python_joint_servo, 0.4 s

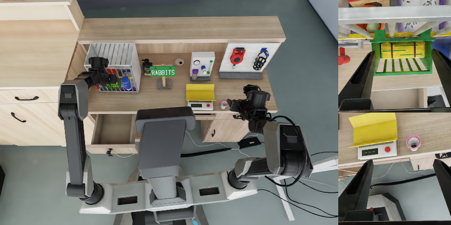R joints -9 75 -24 -19 8 10, 298 -353 254, 77 1 -63, -16 -96 -21, 70. L joints -8 135 -106 17 1 1, 551 253 174, 59 -8 -81, -13 -99 1, 67. Camera -109 -16 997, 46 -3 -89, -10 -100 -2
right.servo_j([-0.153, 1.310, -0.422, -0.334, 0.145, 0.168])
right.gripper.move(0.070)
left.servo_j([-0.136, 2.359, -1.844, 0.300, 0.024, 0.013])
left.gripper.move(0.067)

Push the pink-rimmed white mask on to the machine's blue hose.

right.servo_j([-0.149, 1.571, -0.703, -0.057, 0.131, 0.089])
right.gripper.move(0.071)
left.servo_j([-0.140, 2.188, -1.730, 0.354, 0.029, 0.011])
